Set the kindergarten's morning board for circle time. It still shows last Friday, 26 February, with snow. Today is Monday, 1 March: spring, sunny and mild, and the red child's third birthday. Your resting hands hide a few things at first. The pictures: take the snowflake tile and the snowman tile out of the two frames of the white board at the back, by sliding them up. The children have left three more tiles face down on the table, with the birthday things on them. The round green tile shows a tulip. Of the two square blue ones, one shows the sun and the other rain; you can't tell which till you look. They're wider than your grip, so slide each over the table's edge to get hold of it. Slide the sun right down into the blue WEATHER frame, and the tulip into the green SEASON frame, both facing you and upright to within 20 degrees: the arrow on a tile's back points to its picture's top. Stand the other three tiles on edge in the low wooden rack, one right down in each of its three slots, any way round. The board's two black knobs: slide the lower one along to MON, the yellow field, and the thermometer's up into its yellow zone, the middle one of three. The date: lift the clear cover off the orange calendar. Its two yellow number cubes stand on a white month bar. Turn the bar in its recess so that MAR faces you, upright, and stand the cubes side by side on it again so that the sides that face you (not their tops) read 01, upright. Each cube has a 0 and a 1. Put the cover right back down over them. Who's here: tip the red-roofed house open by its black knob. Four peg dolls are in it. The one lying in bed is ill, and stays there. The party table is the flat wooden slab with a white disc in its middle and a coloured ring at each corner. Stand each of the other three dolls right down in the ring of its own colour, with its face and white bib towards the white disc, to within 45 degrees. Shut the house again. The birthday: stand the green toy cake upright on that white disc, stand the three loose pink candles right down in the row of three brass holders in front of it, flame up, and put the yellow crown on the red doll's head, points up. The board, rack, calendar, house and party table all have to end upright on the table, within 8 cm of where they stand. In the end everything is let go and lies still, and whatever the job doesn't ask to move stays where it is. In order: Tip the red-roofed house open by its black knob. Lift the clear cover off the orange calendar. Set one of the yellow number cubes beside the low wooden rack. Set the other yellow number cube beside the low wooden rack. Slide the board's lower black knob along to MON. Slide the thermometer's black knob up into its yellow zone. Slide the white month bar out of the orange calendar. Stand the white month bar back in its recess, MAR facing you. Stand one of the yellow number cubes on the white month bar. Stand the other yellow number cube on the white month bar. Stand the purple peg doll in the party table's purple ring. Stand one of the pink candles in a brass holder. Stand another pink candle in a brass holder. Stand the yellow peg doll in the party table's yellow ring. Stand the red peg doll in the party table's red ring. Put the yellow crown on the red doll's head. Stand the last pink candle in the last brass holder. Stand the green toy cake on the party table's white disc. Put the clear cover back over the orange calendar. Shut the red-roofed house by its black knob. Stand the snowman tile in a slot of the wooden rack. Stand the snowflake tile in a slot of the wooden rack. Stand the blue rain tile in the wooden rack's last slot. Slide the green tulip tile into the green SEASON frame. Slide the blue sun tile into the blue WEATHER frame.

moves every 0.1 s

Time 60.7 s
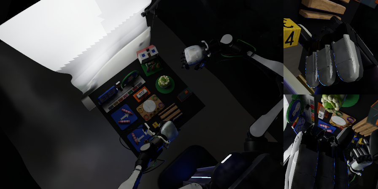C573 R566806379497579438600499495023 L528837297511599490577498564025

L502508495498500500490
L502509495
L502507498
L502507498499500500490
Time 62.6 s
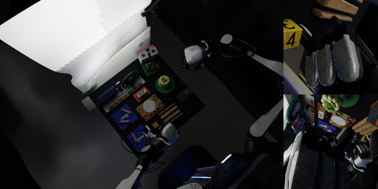C573 R566806379497579438600499495023 L529843295511599487576500565029

L500499500500500500508
L499499500500500500506
L499499500500500500505
hold
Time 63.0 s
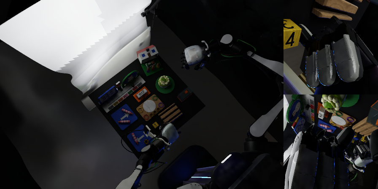C573 R566806379497579438600499495023 L529843295511599487577500564032

hold
L499495501
L498490501
L497480502501500501500
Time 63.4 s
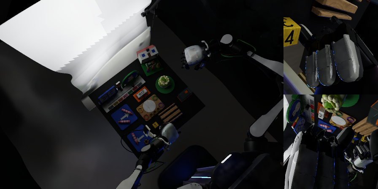C573 R566806379497579438600499495023 L529841294511598485576501564032

L498471504
L495474518505501503467
L492481531509502504467
L493489528507501503481
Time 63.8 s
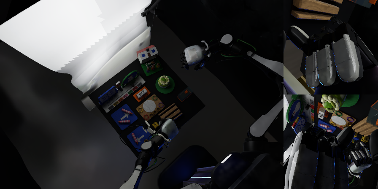C573 R566806379497579438600499495023 L527833301508599491577499564002

L494495529506501503500
L494497534507502503500
L493497539508502503500
L496498527505502502500
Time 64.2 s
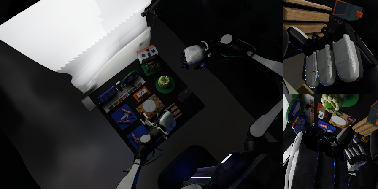C573 R566806379497579438600499495023 L523831313503600499578498563000

L496499527505502502500
L493499532506502504500
L490499538506501505500
L495500527504501503500
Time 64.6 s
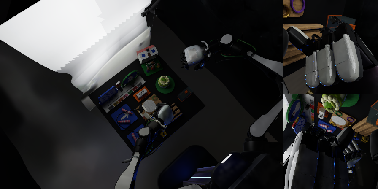C573 R566806379497579438600499495023 L520831324498600506579498561000

L495501527504501503500
L492501531504500504500
L489501537504500505500
L494500527503500503500
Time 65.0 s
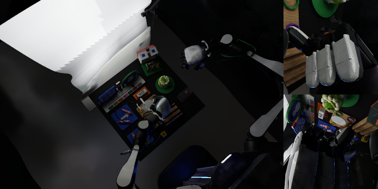C573 R566806379497579438600499495023 L515832335492599510578500562000

L494501527503500504500
L491503531503500505500
L488503537504499506500
L492502526503499504500
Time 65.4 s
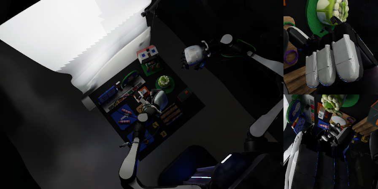C573 R566806379497579438600499495023 L511833345485598514577503563000

L493503525502499504500
L488504529502499505500
L485504536502498506500
L491502525501498504500
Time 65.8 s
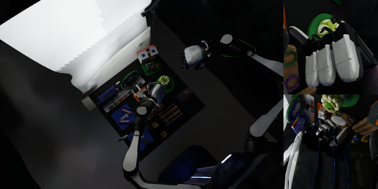C573 R566806379497579438600499495023 L505834356478596515575507566000

L492502523502498504500
L491503524501498505500
L489504524501497505500
L491502521501498504500
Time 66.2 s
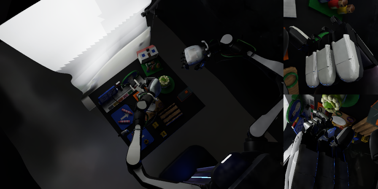C573 R566806379497579438600499495023 L500836364471594516572511568000

L494502517501499503500
L497501511
L498501508500499501500
L498501508500499501500
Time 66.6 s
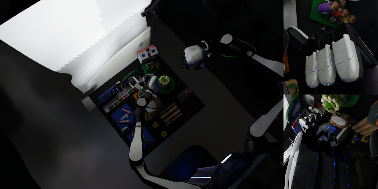C573 R566806379497579438600499495023 L498836367468594516570512570000

L497500509500499502500
L498500508
L498500508501500502500
L497501507501499502500
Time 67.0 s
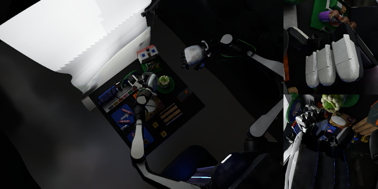C573 R566806379497579438600499495023 L496837370465593515569514571000

L498501506
L500500504
L501500502
L502499501
